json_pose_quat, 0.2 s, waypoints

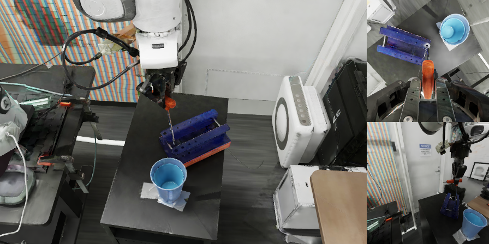R 517 -38 278, 2 -3 -100, -61 -80 1, 19. Camera 602 -501 821, -5 59 -80, 100 9 0
{"arm": {"position": [0.517, -0.038, 0.278], "rotation": [0.010, 0.947, -0.319, 0.012], "gripper": 0.019}}

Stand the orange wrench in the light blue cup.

{"arm": {"position": [0.517, -0.035, 0.286], "rotation": [0.000, 0.949, -0.316, -0.001], "gripper": 0.000}}
